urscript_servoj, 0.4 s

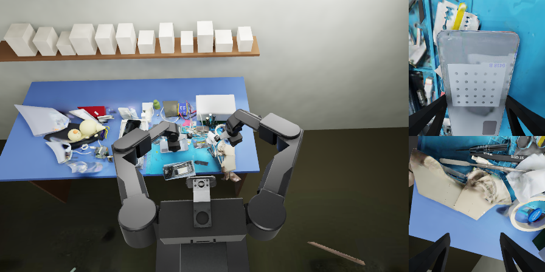R joints -81 28 102 -68 -45 66 43, 489 -179 110, 0 0 -100, 92 39 0, 61. L joints 68 -20 -94 53 55 -42 -59, 524 139 23, 4 3 -100, -99 -11 -4, 73. Camera -186 13 1287, 52 -3 -85, -5 -100 1
servoj([-1.4173, 0.4929, 1.7778, -1.1784, -0.7820, 1.1441, 0.7585]) # right
rq_move(101) # right
servoj([1.1823, -0.3499, -1.6483, 0.9234, 0.9535, -0.7358, -1.0267]) # left
rq_move(69) # left

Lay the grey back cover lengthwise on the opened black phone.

rq_move(99) # right
servoj([1.1515, -0.4982, -1.6134, 1.3303, 1.0392, -0.5085, -1.1885]) # left
rq_move(83) # left
